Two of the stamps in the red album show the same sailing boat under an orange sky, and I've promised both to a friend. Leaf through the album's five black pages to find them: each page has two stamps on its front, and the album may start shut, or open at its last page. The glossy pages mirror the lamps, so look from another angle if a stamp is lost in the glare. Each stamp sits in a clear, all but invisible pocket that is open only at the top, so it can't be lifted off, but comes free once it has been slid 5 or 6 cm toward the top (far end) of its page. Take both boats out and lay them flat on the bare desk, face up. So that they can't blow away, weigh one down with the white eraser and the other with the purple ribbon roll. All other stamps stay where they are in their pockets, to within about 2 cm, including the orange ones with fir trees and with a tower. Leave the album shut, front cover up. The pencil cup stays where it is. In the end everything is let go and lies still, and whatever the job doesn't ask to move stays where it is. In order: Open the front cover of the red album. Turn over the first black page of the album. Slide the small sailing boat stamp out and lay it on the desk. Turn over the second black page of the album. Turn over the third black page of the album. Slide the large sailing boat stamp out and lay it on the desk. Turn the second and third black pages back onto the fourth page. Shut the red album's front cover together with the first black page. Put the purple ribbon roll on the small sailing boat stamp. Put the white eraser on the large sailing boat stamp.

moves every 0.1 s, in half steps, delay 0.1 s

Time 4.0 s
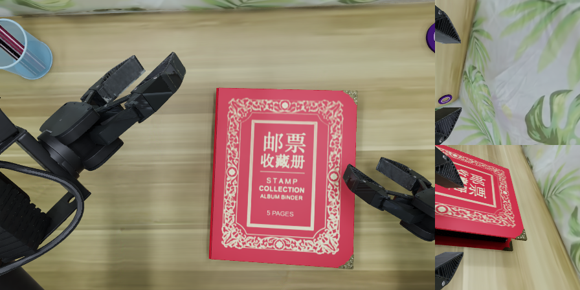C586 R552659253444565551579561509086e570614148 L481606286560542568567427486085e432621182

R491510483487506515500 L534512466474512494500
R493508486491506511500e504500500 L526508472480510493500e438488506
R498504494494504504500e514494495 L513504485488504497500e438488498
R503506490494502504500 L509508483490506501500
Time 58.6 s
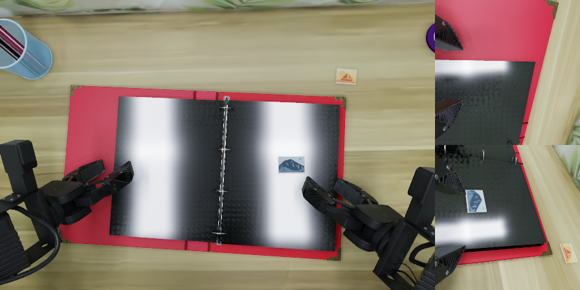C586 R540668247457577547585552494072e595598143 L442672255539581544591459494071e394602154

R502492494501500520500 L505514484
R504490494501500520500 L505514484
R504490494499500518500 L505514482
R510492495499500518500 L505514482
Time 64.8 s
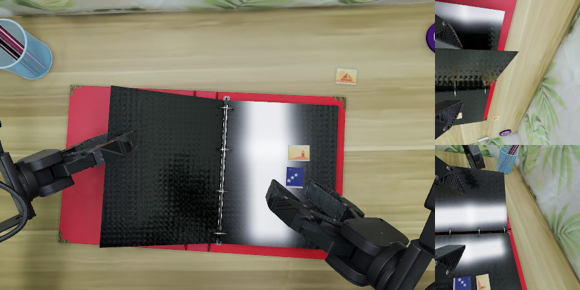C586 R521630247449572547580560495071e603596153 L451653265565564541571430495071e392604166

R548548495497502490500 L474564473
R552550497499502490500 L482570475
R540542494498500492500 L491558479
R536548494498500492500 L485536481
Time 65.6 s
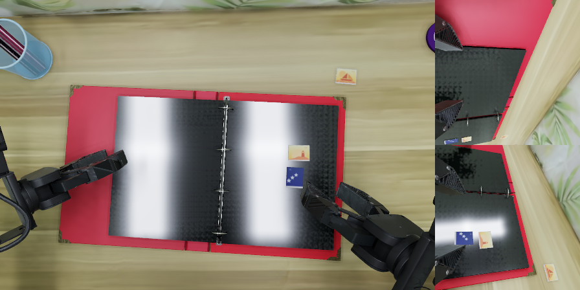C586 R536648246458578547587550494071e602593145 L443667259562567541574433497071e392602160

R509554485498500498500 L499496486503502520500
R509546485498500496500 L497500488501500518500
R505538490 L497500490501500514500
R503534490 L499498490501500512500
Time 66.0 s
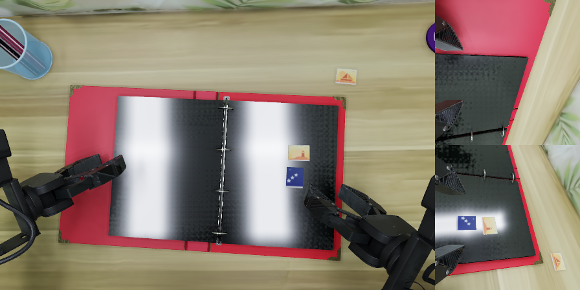C586 R538658244460579546588547495071e600593142 L442667257552575541583445495071e393602157

R504526494498502500500 L498500492501500512500
R502520496 L502498494500500508500
R500516496500500498500 L502500494500500506500
R500514496 L502500494500500504500
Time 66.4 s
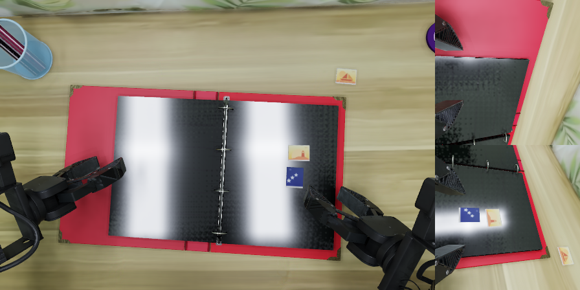C586 R539662243462580546589546494071e599594142 L441667256547577542586450495071e393602156

R498508498 L500500496
L498500494499500510500
L495500490499500518500
L499498488501502520500
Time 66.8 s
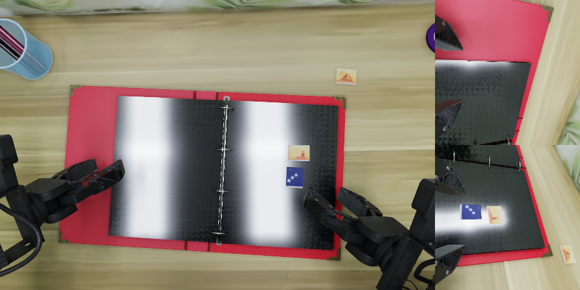C586 R539663242462580546589546494071e599594141 L440667255541581542590457496071e393602156

L501500488501502516500
L506500492500500506500
L506500496
hold
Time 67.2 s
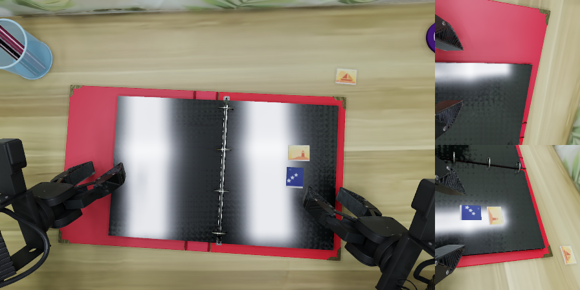C586 R539663242461580546588546494071e599594142 L440667254535584542593463495071e394603155

hold
hold
R505518512500500492500 L508514504500500496500
R509534519499500484500 L512526505500500492500
R507532524499500484500 L514528505500500492500
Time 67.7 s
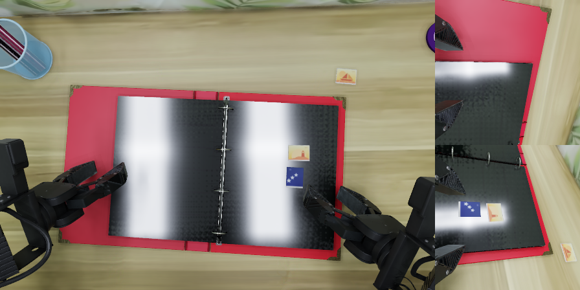C586 R540667244466582546591541493071e598595143 L441669254538582542592461495071e395603155

R503522518499498490500 L510522503500500494500
R501510510 L506514502
R500502504 L502512498
R502508500 L500508496
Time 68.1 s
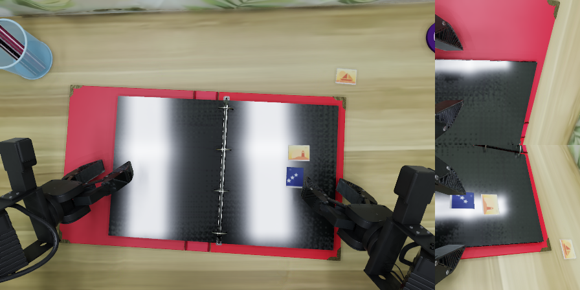C586 R541670246469584545593537494071e598599147 L442672255540581542591458495071e395603155

R502514500 L500508492
R500512500 L500508492
R494504502 L499510490
R490500503 L501512486
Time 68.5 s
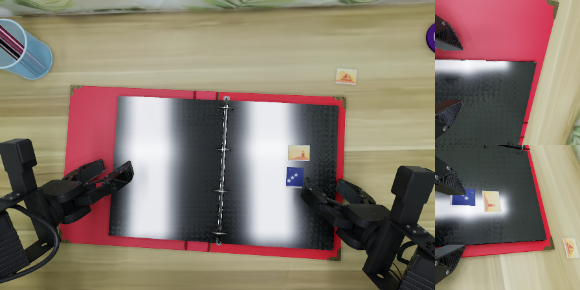C586 R540672246469584545593537494071e597599147 L443672255540581543591458495071e395603154

R488498503 L501512484
R488498503 L501512484
R488498503 L503514484
R492498502 L503514484
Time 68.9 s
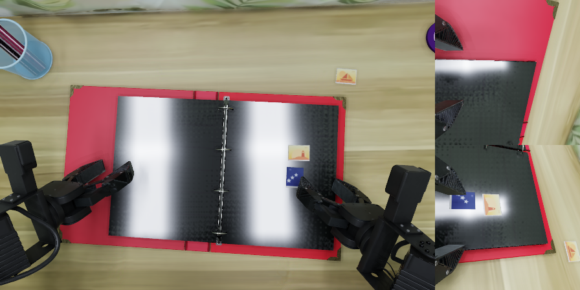C586 R539672246470584545593536494071e596600147 L443672255540581544591458494071e395603154

R492496500 L503514482
R494496500 L503514482
R494496500 L503514484
R494496500 L503514484
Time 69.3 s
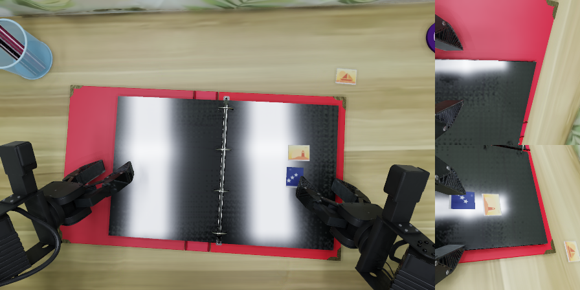C586 R539672246470584545593536494071e596600147 L443672255540580544591458494071e395603153

R494496500 L503514484
R494496500 L503514484
R494496500 L503514484
R494496500 L503514484
R494496500 L503514484
R496494498500500508500 L503514484
R498492494501500514500 L503514484
R500492492501500518500 L503514484
R502492492499500518500 L505514484
R502492492499500518500 L505514484
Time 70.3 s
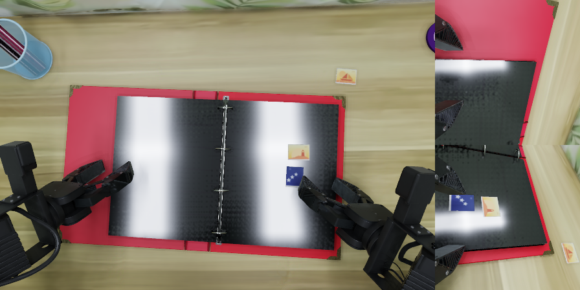C586 R539670247462580547589546494072e598597145 L442672255540580544591458494071e395603153

R502494494499500518500 L505514484
R504492494499500520500 L505514484
R504492494499500520500 L505514484
R504492494499500518500 L505514484
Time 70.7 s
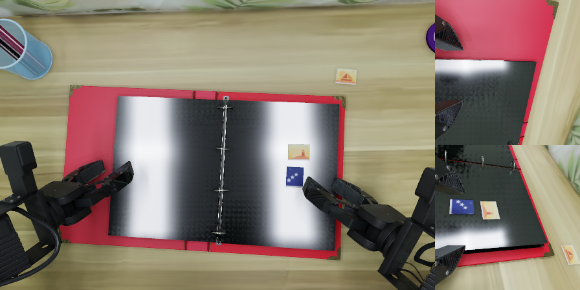C586 R539668247451573547581558494072e599595143 L442672255539581544591458494071e395603153

R506492494501500518500 L505514484
R508490496501500520500 L505514484
R514492495499500520500 L505514484
R516492497499500520500 L505514484
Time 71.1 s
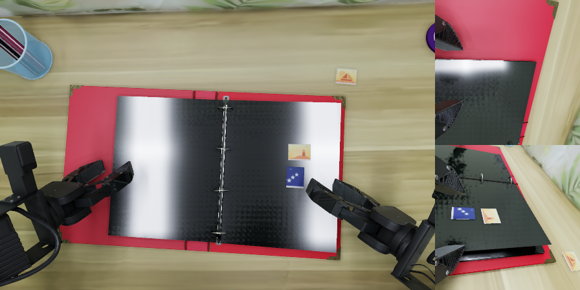C586 R538664246439564548571571496071e601592142 L442672255539581544591459495071e395603153

R518492497499500520500 L505514484
R518490497499502520500 L505514484
R516488497499502520500e500498498 L505514484
R510484497499500510500 L505514484
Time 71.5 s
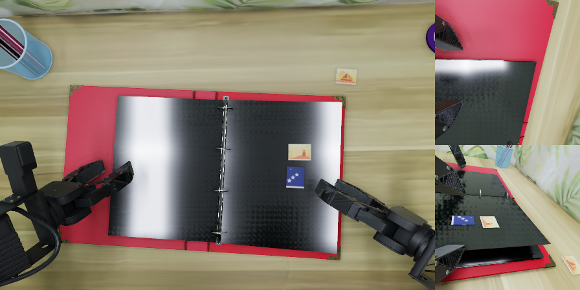C586 R540660246429552548557582496071e602591142 L442672255539581544591459495071e395603153

R506482500 L505514484
R498474502 L505514484
R492474498 L505514484
R496484498 L505514484
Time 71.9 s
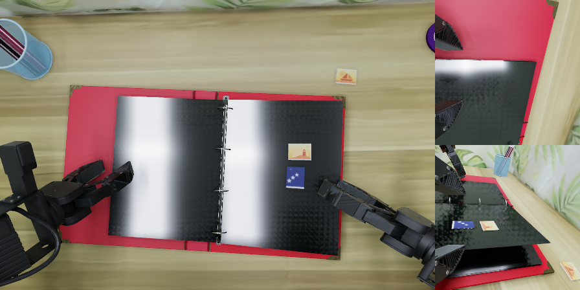C586 R538655246429552548557582496071e602591142 L442672255539581544591459495071e395603153

L505514484
R506506498 L505514484
R506506498 L505514484
R506506498 L505514484
R504504498 L505514484
R504504500 L505514484
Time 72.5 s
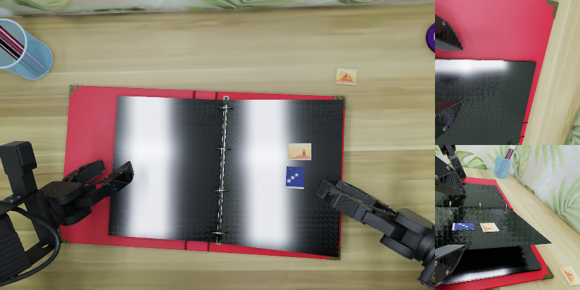C586 R538654246429552548557582496071e602590141 L442672255539581544591459495071e395603153

L505514484
L505514484
L505514484
L505514484
R484468501 L510474493494502496500
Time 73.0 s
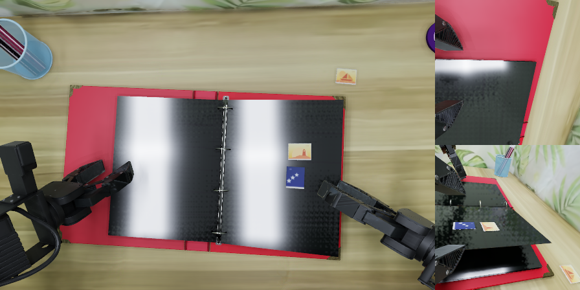C586 R538654246430553548558581495071e603590141 L443672253540581543591458495071e395603155

R470434502 L514436503494502494500
R450414503502500498500 L518410541501500488500
R444418503502500492500 L529412556503498480500
R432420504501500490500 L534420558501498478500
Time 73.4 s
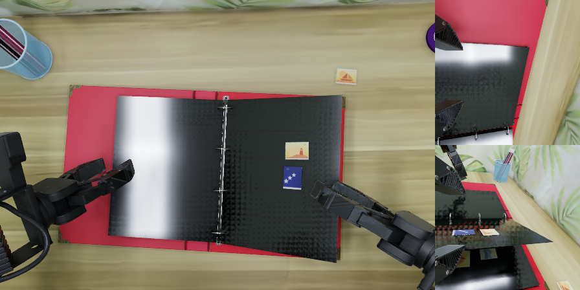C586 R530640246433557548562578494071e603590142 L449656259549577541585448496071e394604162

R428424504501498488500 L534422558501500478500
R420426505502496492500 L536420558501502478500e474490566
R416430505502498494500 L536420558499500480500e474486566
R418442505502498494500e479552555 L533432548499500484500
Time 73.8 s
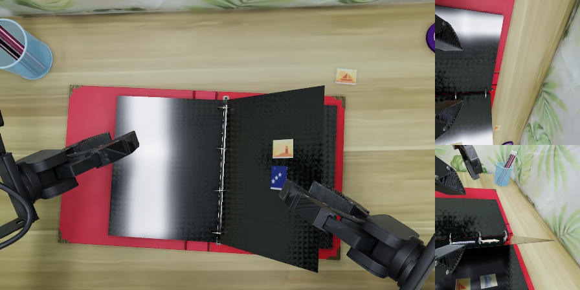C586 R516628247438563547568573493071e602596149 L457639270561568541576435496071e392604173

R420450503504496496500 L534442540501500484500
R432458506504498498500 L528454530499500488500
R434466504 L541464518
R430470504502498500500 L557468509
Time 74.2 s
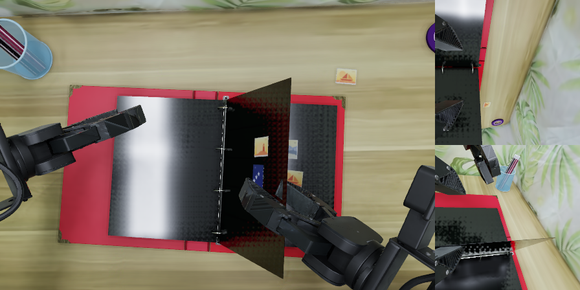C586 R505622248440564548571570494071e596604158 L462632275564565541572430498071e391604180

R432472504 L568470500
R432474504 L568468500
R432482504e430544540 L570468500
R436486504 L568468500
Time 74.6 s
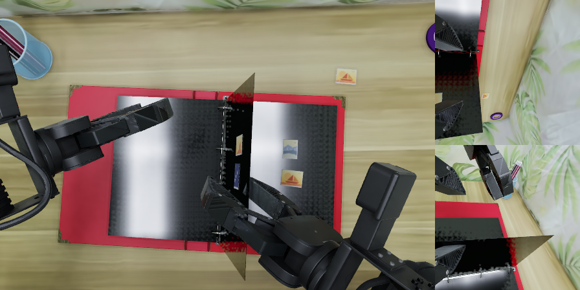C586 R491619249440564548571570495071e584613167 L477625276564565541572430497071e396607186

R438490502 L568468500
R440494502 L568466502
R442496501 L566466500
R494486498e507500524 L526484500
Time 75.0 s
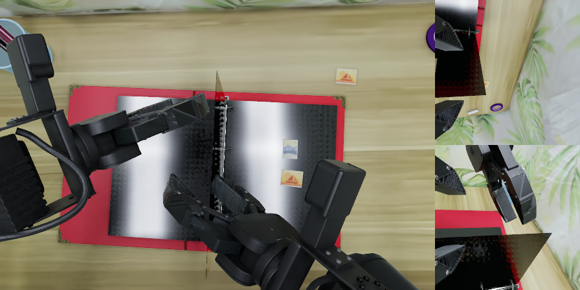C586 R482618250440564548571570495071e578617171 L488620276565565541572430497071e400609190

R544476495e555480515 L488500501
R554478501 L472510504
R552478501 L456520499
R558476497 L440528494
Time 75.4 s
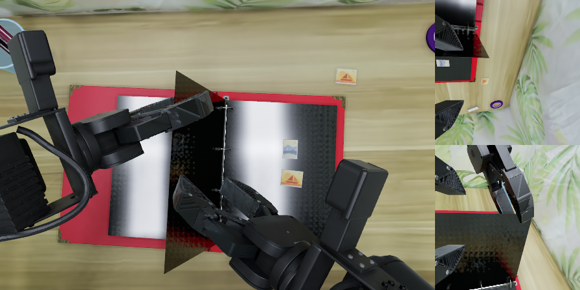C586 R492613249439564547570571496071e586613171 L483621276566563540571429496071e398608189

R556478499 L438530496
R552496499500502496500 L442536493
R550510497500502494500e553462481 L441542488e470480460
R550514495e551460475 L437546488e472480460
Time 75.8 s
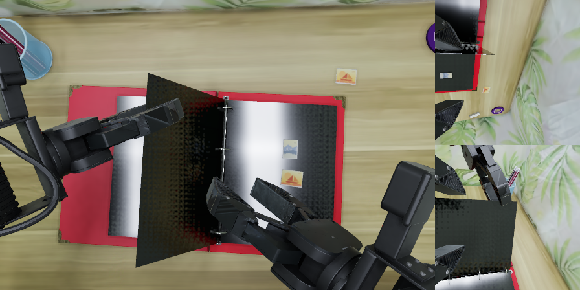C586 R501612249441565548572569495071e594608169 L473627274566563541571429496071e394606183

R546526495498500494500 L441550482
R546540495497500490500 L445552479
R546546495497500490500 L444554475
R544546495497500490500 L449556477
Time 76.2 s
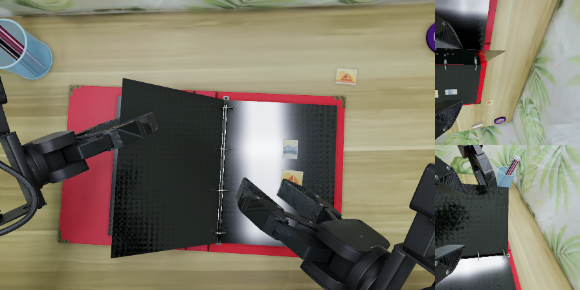C586 R511619248444568547576565495071e602601162 L461638270565564541571430496071e391604174

R546546495497502490500e506482460 L455560477
R544546495500502492500e501484458 L458562474
R528528496 L473538484
R530530496498500494500 L475538483
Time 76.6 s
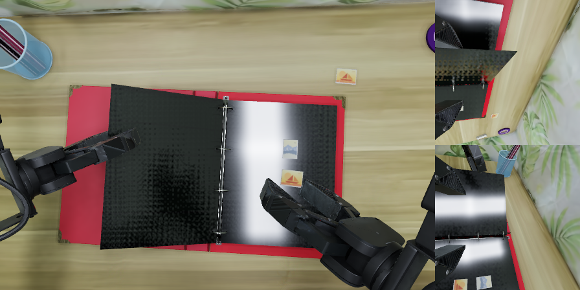C586 R518627247448571547579561495071e604597156 L454647267565564541571430496071e392604168

R538538496498500492500 L471548480
R544544497498500492500 L464558474
R546548493498500492500e498488470 L474560475e496490472
R554554495499502488500e494490468 L480566475e496492474
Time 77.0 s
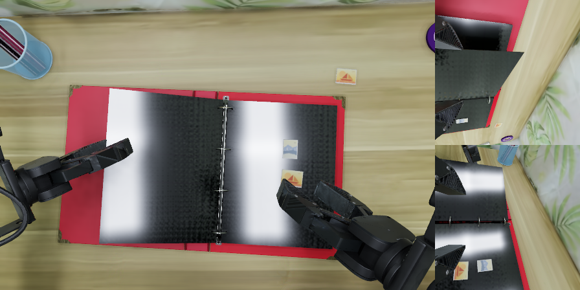C586 R526635247452574547583556495071e605594152 L449658263565564541571430496071e393604164

R542542495498502492500 L489556477
R534546492498500494500 L483534481
R532558492500500492500 L475518485
R525550488498502494500 L473514490
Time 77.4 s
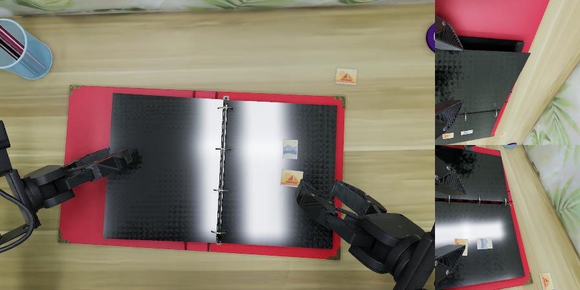C586 R533644247457577547586551495071e604592148 L446664260566564540571430496071e392603161

R515552487496502496500 L481508489501500512500
R513560487 L487506487501500524500
R509556485498500498500 L495500488501500522500
R509546485498500496500 L499498488501500516500
